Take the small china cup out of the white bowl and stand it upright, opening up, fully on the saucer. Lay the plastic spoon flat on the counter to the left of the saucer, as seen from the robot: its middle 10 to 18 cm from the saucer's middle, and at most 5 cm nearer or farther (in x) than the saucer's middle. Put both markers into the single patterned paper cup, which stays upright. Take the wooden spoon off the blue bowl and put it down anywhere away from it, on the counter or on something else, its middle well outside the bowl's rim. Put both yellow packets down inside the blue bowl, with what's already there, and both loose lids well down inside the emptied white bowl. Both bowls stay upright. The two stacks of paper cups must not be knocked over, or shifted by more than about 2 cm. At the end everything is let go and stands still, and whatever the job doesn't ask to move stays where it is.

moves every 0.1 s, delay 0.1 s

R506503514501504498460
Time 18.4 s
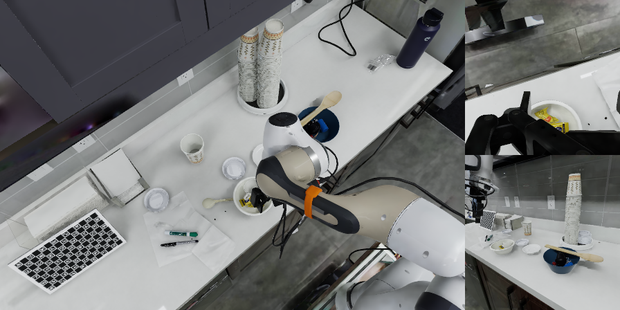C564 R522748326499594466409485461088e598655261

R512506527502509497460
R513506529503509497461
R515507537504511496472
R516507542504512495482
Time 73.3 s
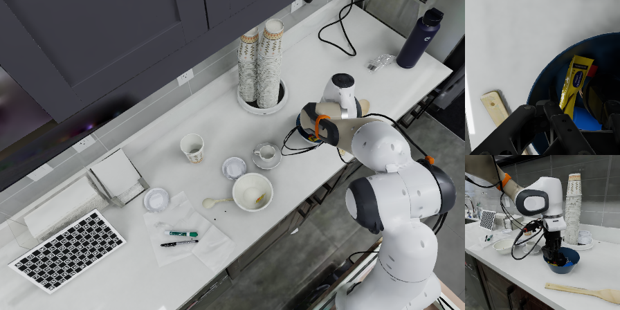C564 R576792415500600500434500575038e583671310

hold
R500498502
R500498502
R500498501
R500486501
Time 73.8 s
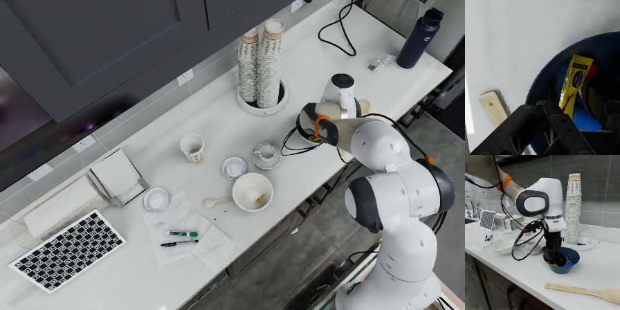C564 R576792416500600501434499575038e583671310

R500474500
R495467493499499500489
R491464484498499500489
R483470472498498499492
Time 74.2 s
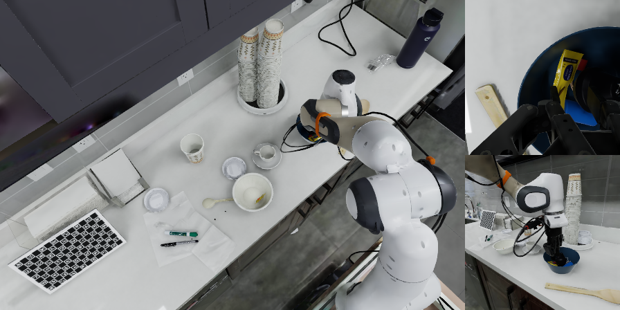C564 R574787417499600502434498575030e583670309

R475477462498497498500
R473484457498497497500
R472490451498498497500
R473493449498499497500
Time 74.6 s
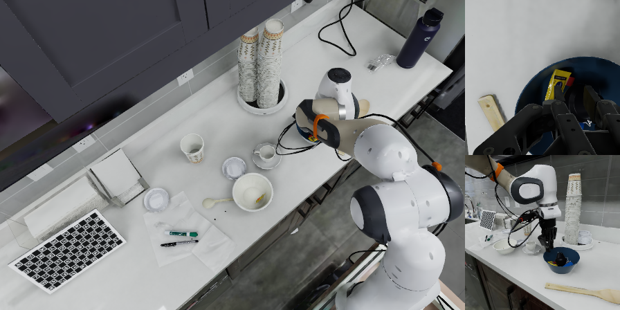C564 R566781412497600502430497572026e583667303

R474494449498499497500
R484495460499500497500
R484496461500500497500
R482497460501500497500
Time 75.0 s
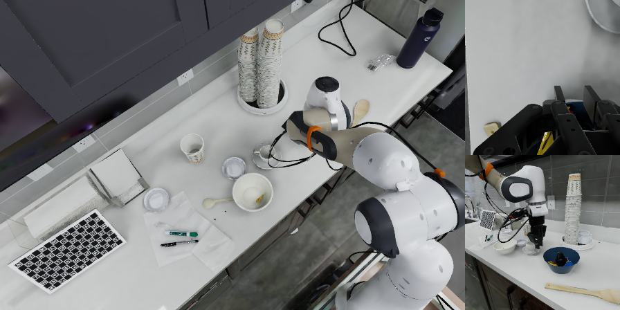C564 R557780401497600499428499569026e583664297

R477498457501500497500
R483498465501500497500
R482498464502500497500
R482498463502500497500
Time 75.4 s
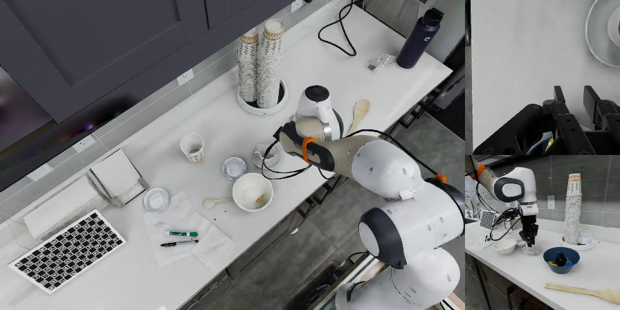C564 R549780393498600498426499568026e584661292

R478499459502499497500
R484499466
R483499466
R482499464502500498500
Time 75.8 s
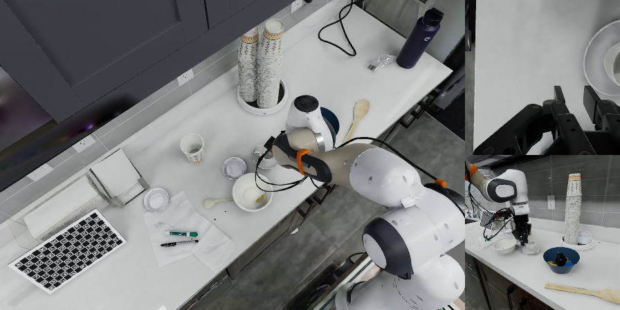C564 R541781384498600498425500566026e584660288

R478500461
R485499468502500498500
R484499467502500498500
R483500465502499498500
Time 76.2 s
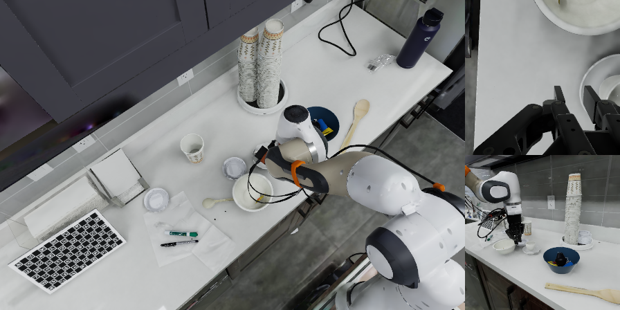C564 R533781376498600498423500564026e584659285

R478501461502499497500
R485500469503500497500
R484500468503500497500
R485499469503500498500
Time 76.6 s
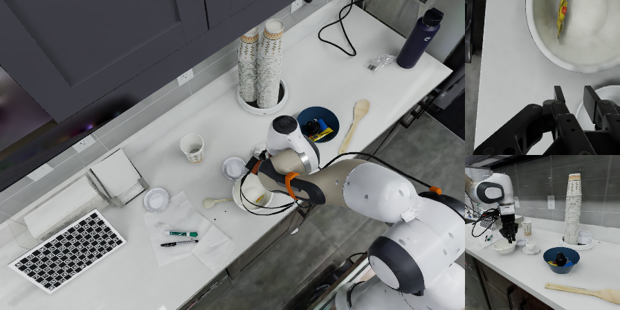C564 R525782367498600498422500562026e584658282

R485499469502500498500
R487499471502500498500
R493499479503501498500
R496499482503501498500
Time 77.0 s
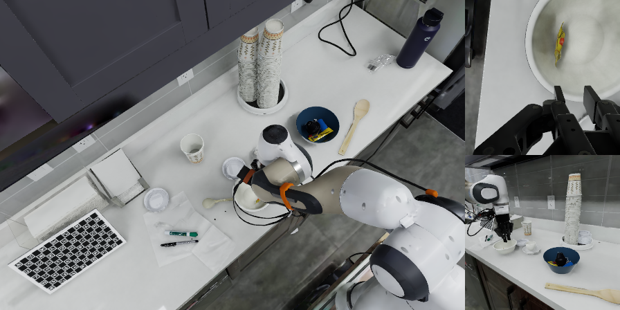C564 R518782360498600498420500561026e583658280

R498498484503501498500
R499498484502501498500
R499497485503501498500
R500497486503501498500
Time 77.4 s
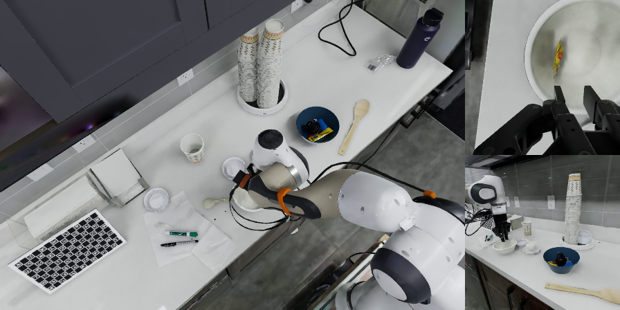C564 R515782356498600498420500560026e583658279

R500497486503501498500
R501498487502501498500
R501498487502501498500
R503498489502502498500
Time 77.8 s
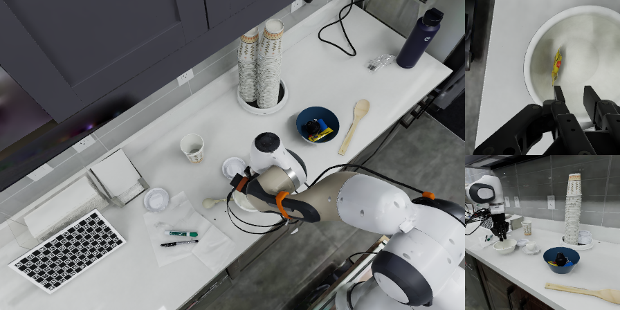C564 R513782354498600498419500559026e583658279

R505498491502502498500
R506498492502502498500
R507498493502502498500
R507498493502502498500
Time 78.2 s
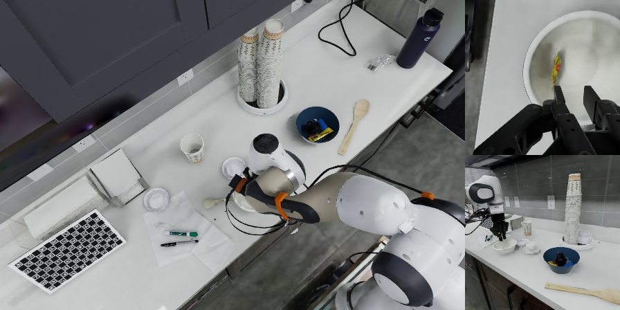C564 R512782354498600498419500559026e583658278

R507498493502502498500
R506498494502502498500
R505498496
R503499498
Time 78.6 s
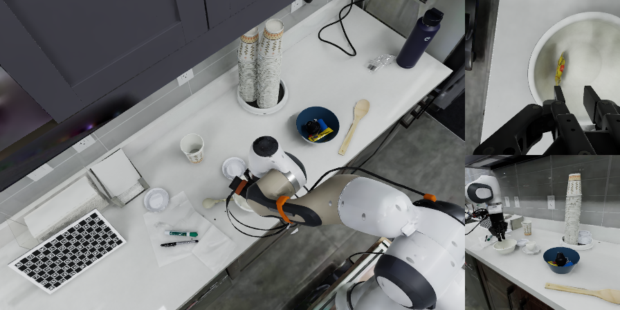C564 R513782352500600499420500560026e584657277

R502500500
R501501502
R500501502
R499501502
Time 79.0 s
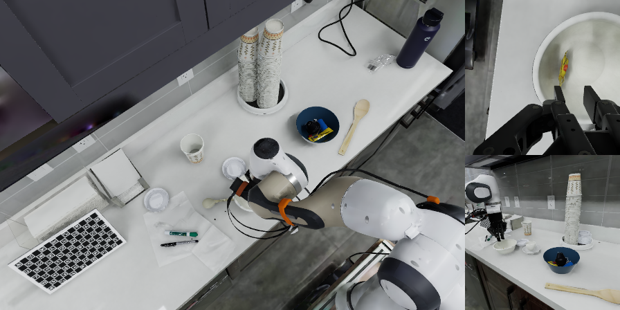C564 R514781351500600500421500561026e585657276

R499501502
R498501501
R498501501
R499501501
R499501501
R499501502
R499501502
R499501502
R499501501
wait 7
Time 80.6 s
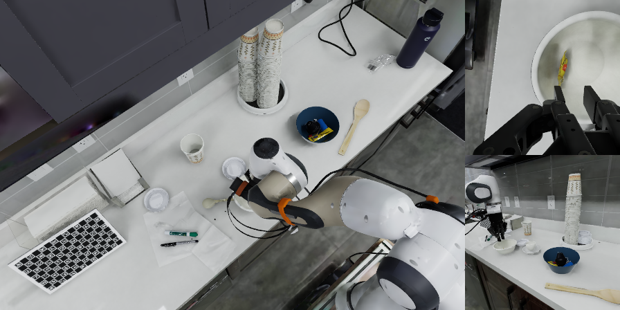C564 R514781352500600500420500561026e584657277

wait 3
R499515499500504500500
R497529497500509500500
R497542497500511500500
R498549495500511500500
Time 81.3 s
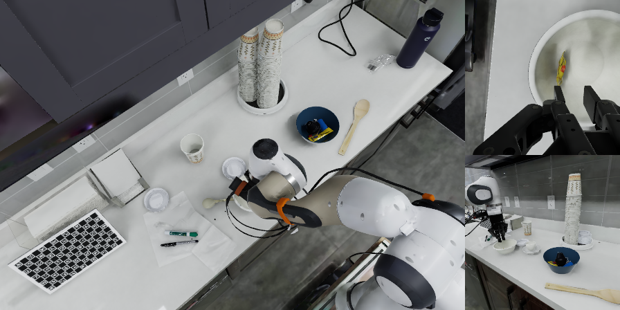C564 R513786352500600500424500565026e582658279

R499546495500508500500
R499539495500505500500
R500527496501503500500
R500518496
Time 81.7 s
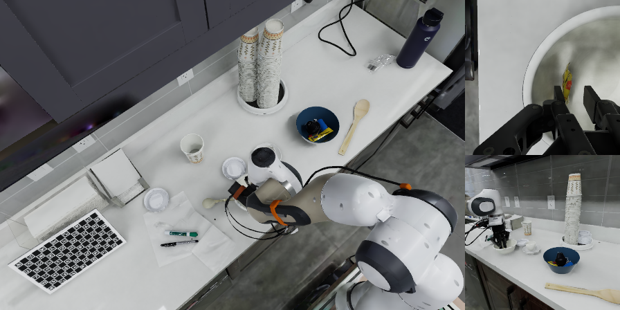C564 R513798352501600499427501568026e577660285

R500509496
R501503496
R501500496
R501499496
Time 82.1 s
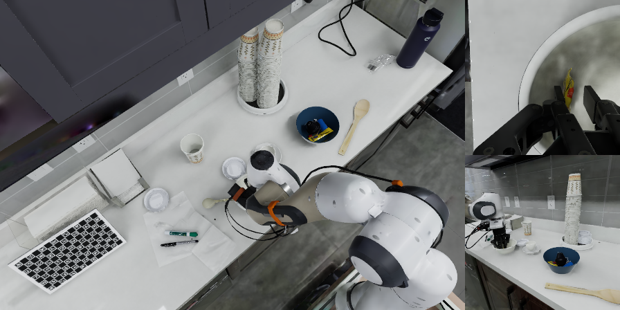C564 R512802352501600500427501568026e574662287

R501499496500502501474
R501499496500502501474
R502499496500502501478
R502499496500501501488
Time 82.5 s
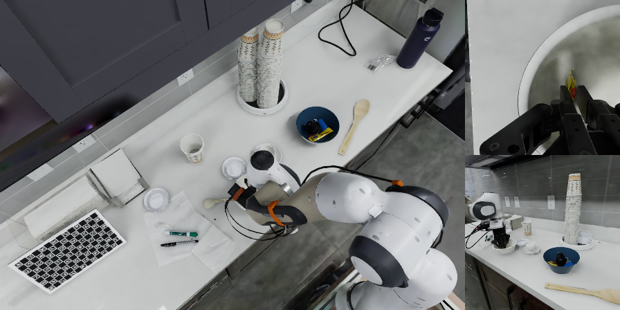C564 R512802352500600500428500569008e574662287

R502499496500501500492
R502498496500500500493
R501498496500500500493
R501499497
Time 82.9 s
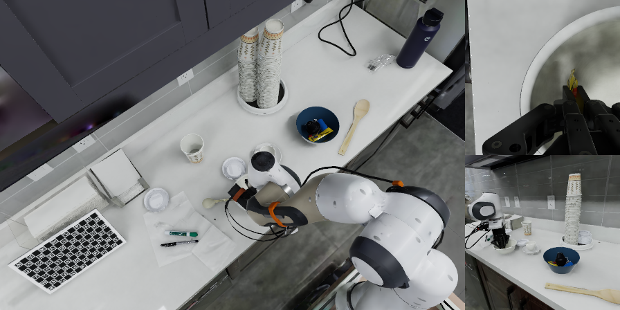C564 R512802351500600500428500570008e575661286

hold
hold
R500499502
R500487502
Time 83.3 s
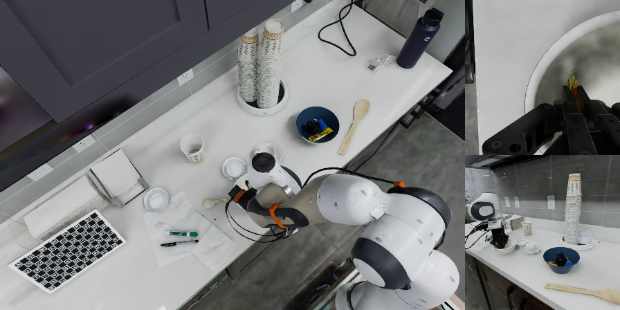C564 R513802350500600500428500570008e575661286

R500475502
R502460503500502500493
R506449504499504499493
R518447516499508499493
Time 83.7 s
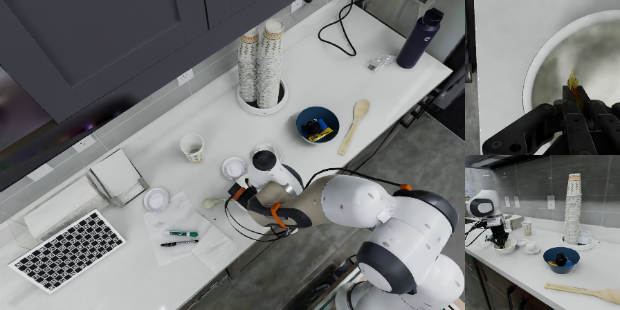C564 R513794351499600501429498571008e579659282

R530450528499511499493
R537464536498512499493
R539476538498512499493
R536485537497511499493
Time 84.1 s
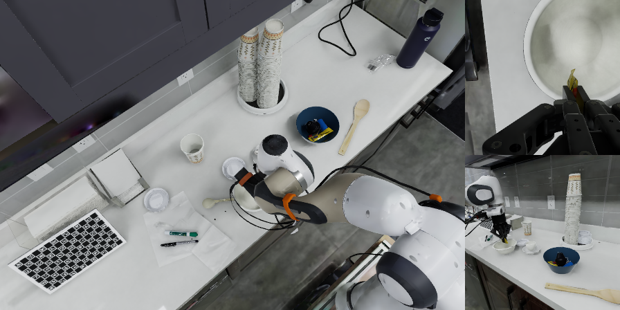C564 R520782358498600502437497577008e585657277

R525492527497507498493
R523494527497507498493
R524495529497507499493
R529496535497508499493
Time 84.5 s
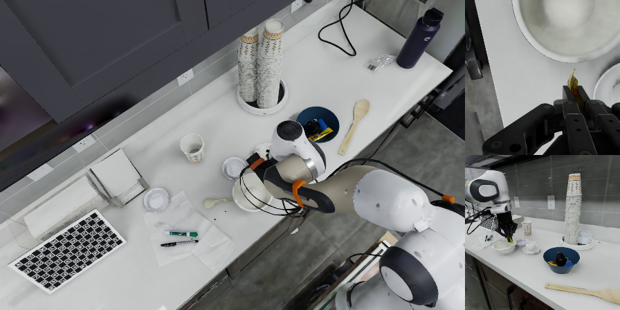C564 R530778368499600503446497584008e588657278

R523498530497507499493
R524500531497507499493
R524502533497507499493
R528502537496508499493
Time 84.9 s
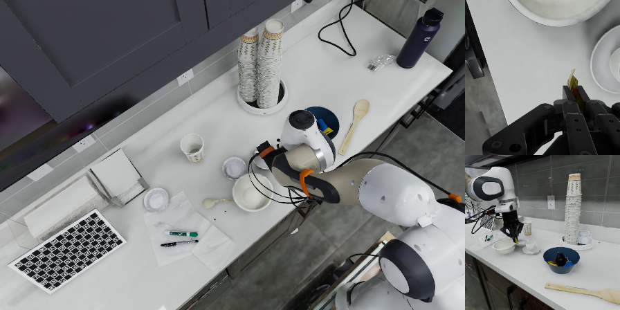C564 R538777375499600503453496588008e588657279

R522502531496506499493
R522503533496506499493
R523504534496507499493
R527504538496508500493
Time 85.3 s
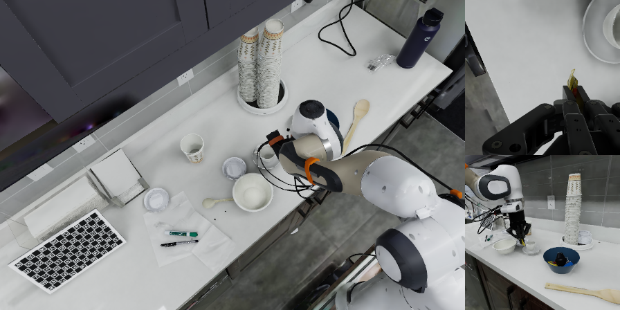C564 R547777383500600503460497592008e588658283

R521504532496506500493
R522505533496506500493
R522505534496507501493
R526505538496508501493
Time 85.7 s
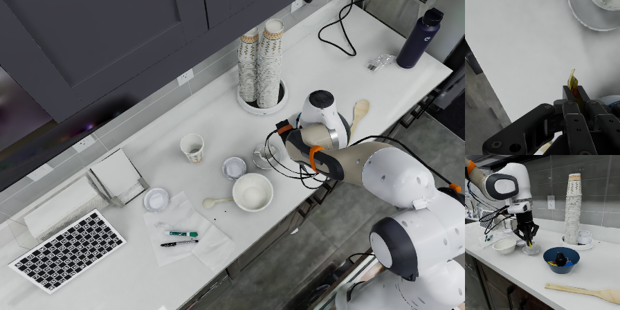C564 R555777392501600503469497595008e587659287

R521505532496506501493
R522506533496505501493
R521506533496505501493
R522506534496505501493
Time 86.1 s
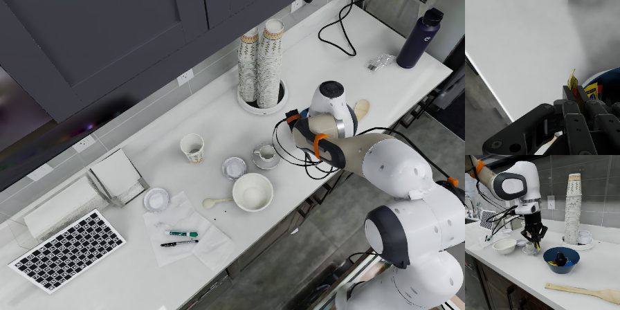C564 R563777400501600503478497597008e586661292

R521506532496505501493
R513506525497502501493
R509506521497501501493
R507505518497501501493
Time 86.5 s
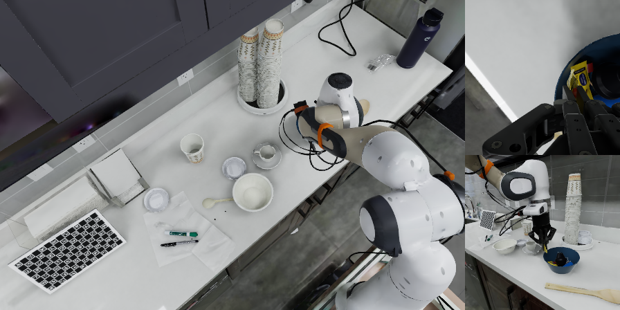C564 R570778407501600503485497599008e586663297

R507505517496501501493
R507504516496501501493
R506504515497500501493
R505505514497500501493
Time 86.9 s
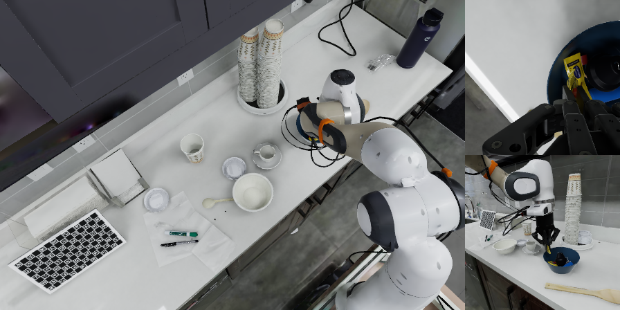C564 R572778410501600503487497599008e585665300

R505505513497500501493
R505505513497500501493
R504505512497500502493
R502504510496499502493
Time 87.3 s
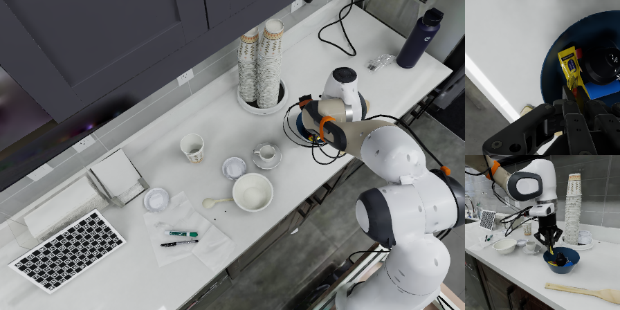C564 R574778413501600503490497599008e585665301

R500504508496499501493
R499504507497498501493
R498504506497498501493
R498504505497498501493
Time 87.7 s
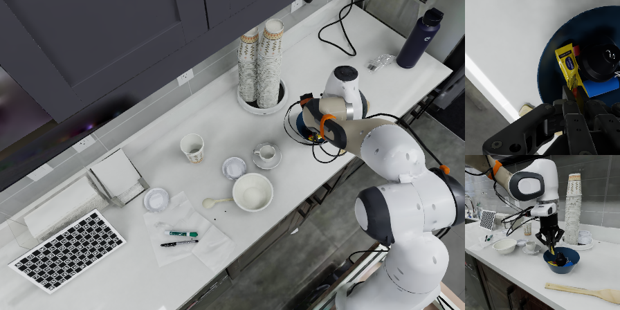C564 R575778413501600502490498600008e585666303

R498504505497498501493
R499503504
R499502503
hold
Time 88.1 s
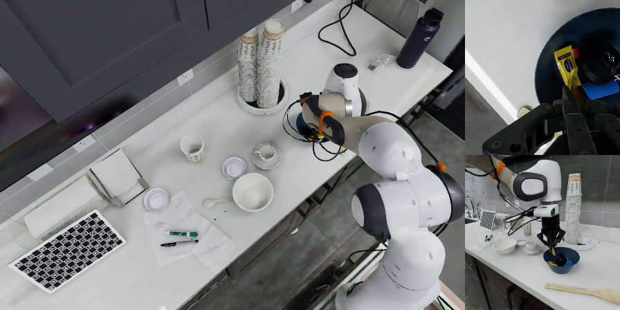C564 R575779414500600500489500599008e584667304

hold
R500498498
R500498498
R500499498
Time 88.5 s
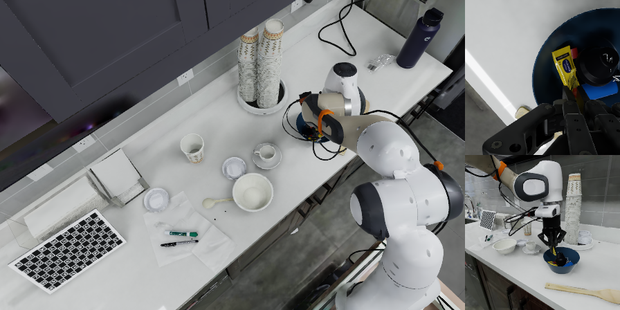C564 R574780415500600500488500599008e584668305

R500499498
R500499498
R500499498
R500499498
R500499498
R500499498
R500499498
R500499498
R500499498
R500499497
R500500497
R500501498
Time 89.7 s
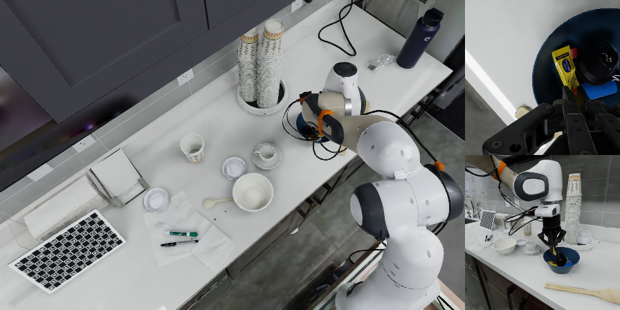C564 R574779415500600500489500599008e584668305

hold
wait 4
R500512501
R500524501
R499533502
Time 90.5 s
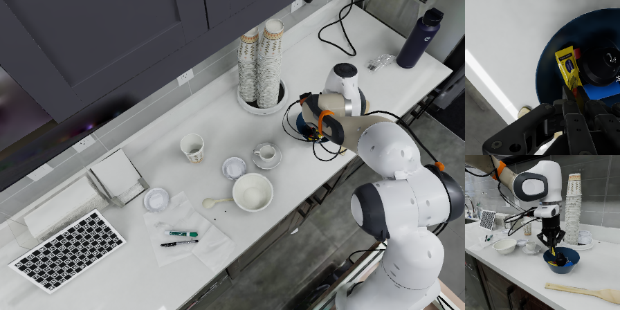C564 R575781413500600499489501599008e584668305

R499539504
R499538507
R499535508
R499527509
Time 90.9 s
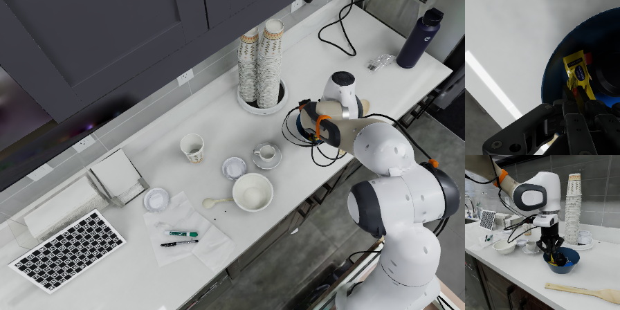C564 R575790412500600498490502599008e583670307

R498520509
R498513509
R498508508
R498506508502499500514
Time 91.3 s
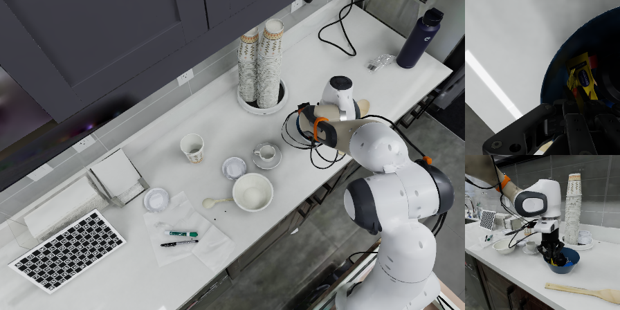C564 R575794412500600498490502599008e582671309

R498506508502499500510
R498506508502499500509
R498506507
R498506506
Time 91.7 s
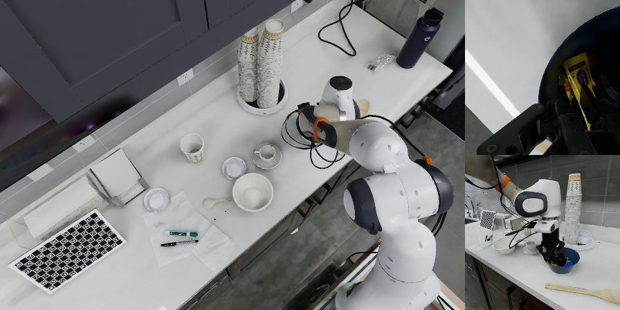C564 R575794413500600499489501599018e582671309

R499505505
R500503504
R501501503
R501499503
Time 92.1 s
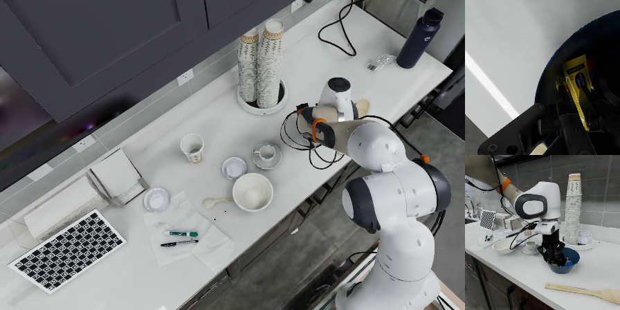C564 R574795414501600500489500599017e581672310

R500499502
R500499502
hold
R499486500
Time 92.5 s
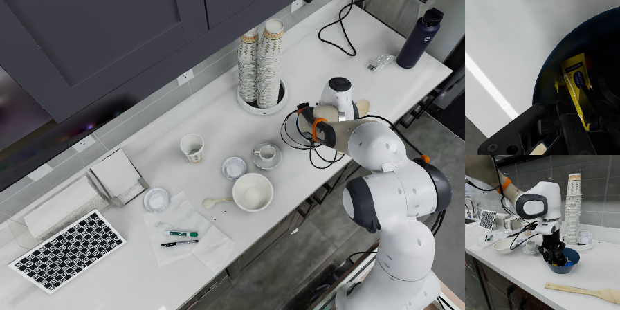C564 R574795415500600500489500599017e582672310

R500472500
R490463496498501501511
R482458491496503501511
R470463486495504500508
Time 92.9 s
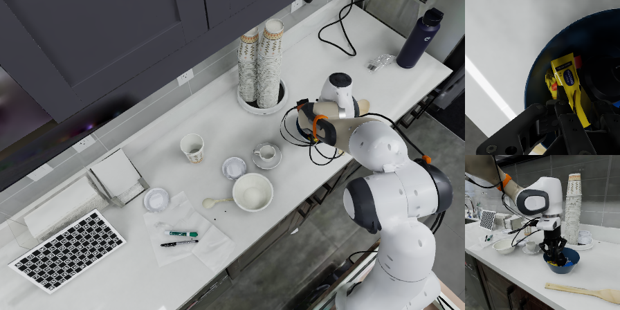C564 R573790416499600501488499599024e582671309

R460470483495506500500
R454478482495507499500
R466485484496506498500
R467488485496506498500
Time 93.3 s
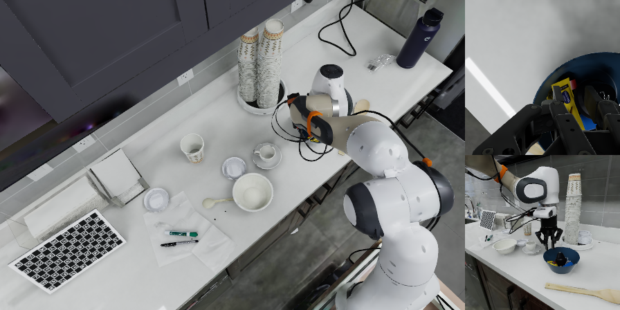C564 R561782414497600498491502600028e580670307

R467489485495507498500
R462489485495508498500
R468491487495507498500
R466493488495507498500
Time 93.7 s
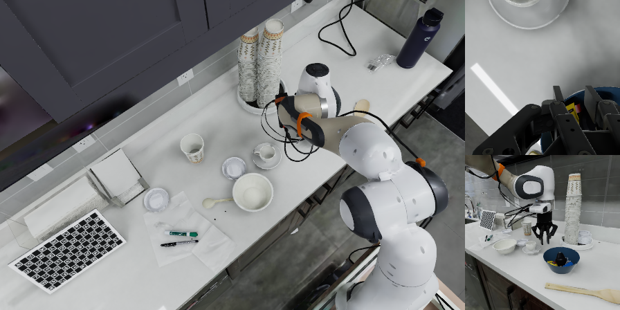C564 R550779411497600495494505600028e578670306

R464496489495507498500
R459497489495508498500
R466498491495507497500
R464499491495507497500
